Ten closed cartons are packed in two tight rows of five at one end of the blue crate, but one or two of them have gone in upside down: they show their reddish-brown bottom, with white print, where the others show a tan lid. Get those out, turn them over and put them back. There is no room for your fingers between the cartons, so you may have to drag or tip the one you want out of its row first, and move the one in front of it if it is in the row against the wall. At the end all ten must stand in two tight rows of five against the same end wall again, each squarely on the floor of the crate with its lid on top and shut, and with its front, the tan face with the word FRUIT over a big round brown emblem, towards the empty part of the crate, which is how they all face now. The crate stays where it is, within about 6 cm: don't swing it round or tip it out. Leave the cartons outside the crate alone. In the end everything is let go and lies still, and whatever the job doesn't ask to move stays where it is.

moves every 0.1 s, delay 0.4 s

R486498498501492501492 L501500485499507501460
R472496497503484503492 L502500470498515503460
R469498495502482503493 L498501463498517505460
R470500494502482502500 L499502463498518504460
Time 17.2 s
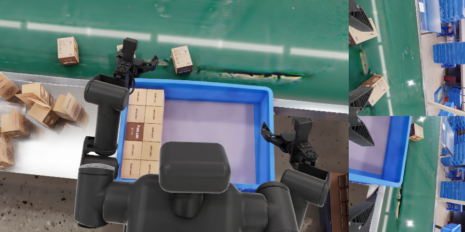C572 R605780344486559579599503515108e587765222 L477776412524556579596500472108e445767293

R469498495503481502500e523486490 L500503462497518504460
R468499494502481503500e525486493 L497503463497517505460
R470500494502482502500 L499503463498517504467e452476482
R468499495502481503500 L499504463498517504481e453472481
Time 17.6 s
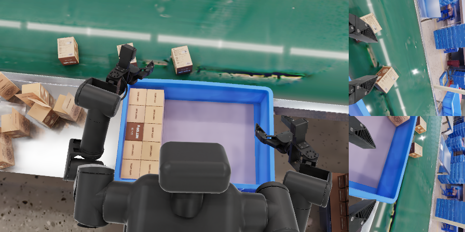C572 R594777343467555577593505536101e591762218 L479775400537559572588502453068e432765289

R467498494502481503500 L497507463497517505492
R468497496503481503500 L499508463497518504500
R467496496503481503500 L499510463497518504500
R468496496503481503500 L499511462497517504500
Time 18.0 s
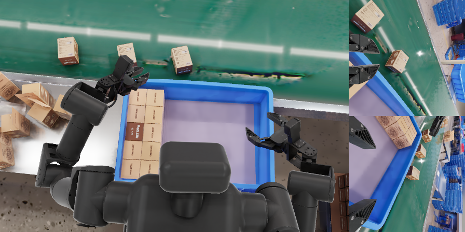C572 R580776342445550567580506560100e599758217 L479776385552563558573504431023e414757283

R467496496503481503500 L500512462497517504500
R467496497503481503500 L500513463497518504500
R467495497503481503500 L499515463497518504500
R468495497503481503500 L498516464497517504500
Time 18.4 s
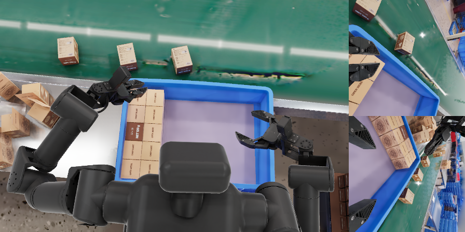C572 R567774340427545552560506580100e605757221 L479778371561568541553504415019e400745277

R481497499502488502500 L498511478498510503500
R483498499502490501500 L499509481498509502500
R480497497502488502500 L500509478498511502500
R479497498502488502500 L499511477497511503500
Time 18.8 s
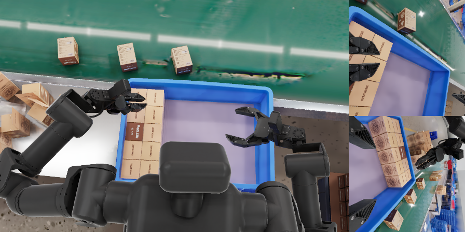C572 R553773338414540532536505593100e611757230 L479782356566572523529504404019e392735273

R488498500501494501500 L499507486498506502500
R490498500501495501500 L500505489499505501500
R490498499501494501500 L500505488499505501500
R490498499501494501500 L499506488499505501500
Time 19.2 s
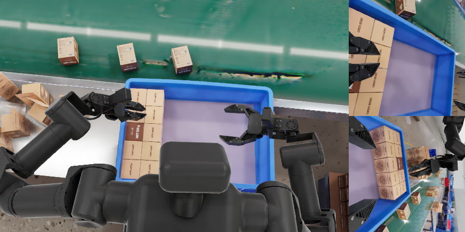C572 R545772337409537518520503598100e613758238 L479785347566574511514503401019e389730272

R492499499501495500500 L500505490499505501500
R493499499501495500500 L499505491499504501500
R494499500501496500500 L500503493499503501500
R495499500501497501500 L499503493499503501500
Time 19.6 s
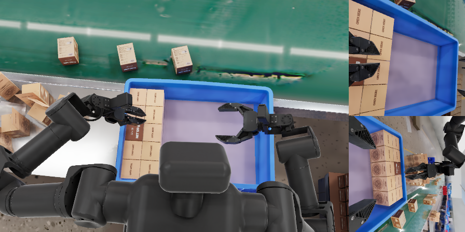C572 R541771337407535511512502599100e613759243 L479787343566575505506502400019e388727272

R495499499501496501500 L500503493499503501500
R495499500500497500500 L500502495500503501500
R496499501 L500501497
hold
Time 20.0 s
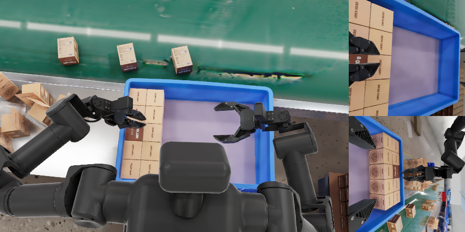C572 R538771336406535506506501600100e613759247 L479789340565576501500501400019e388726272

hold
hold
hold
L499503499
